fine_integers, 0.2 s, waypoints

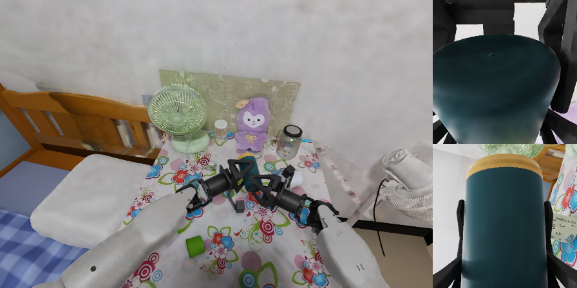R 567 -48 163, 47 88 12, 26 0 -97, 69. L 611 -45 174, 45 -89 13, 26 -1 -97, 72. Base. Camera 158 60 683, 75 0 -66, 0 -100 1
56701,-4816,16280,-14651,1901,-5862,6904,61096,-4536,17392,-2087,17816,-19130,7169,0,0,0

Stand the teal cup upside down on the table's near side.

56663,-4822,16398,-14633,1884,-5866,8960,61129,-4422,17304,-2093,17839,-19105,6991,0,0,-2
